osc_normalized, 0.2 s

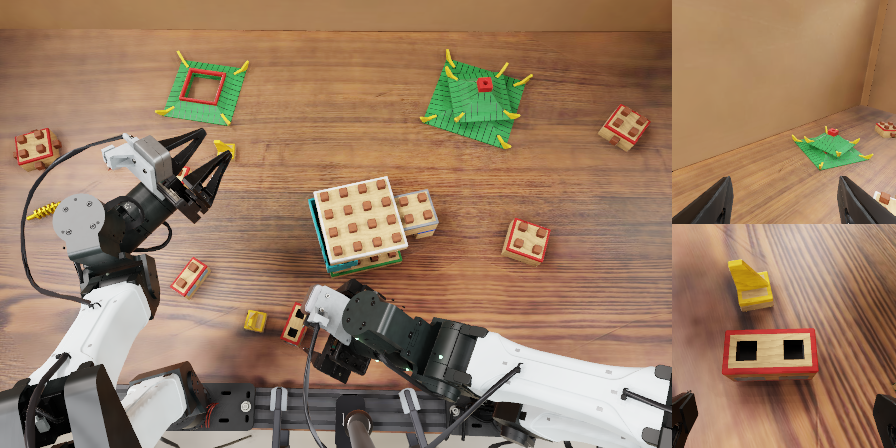R 121 42 81, 27 66 -70, 93 -38 0, 85. L 326 194 258, 74 -67 8, -67 -74 5, 50. Camera -7 14 837, 36 2 -93, 2 -100 -1

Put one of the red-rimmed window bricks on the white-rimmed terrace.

[-0.001, -0.002, -0.004, -0.001, -0.004, 0.003, -0.81, 0.018, -0.029, 0.009, 0.000, -0.005, -0.004, -0.04]
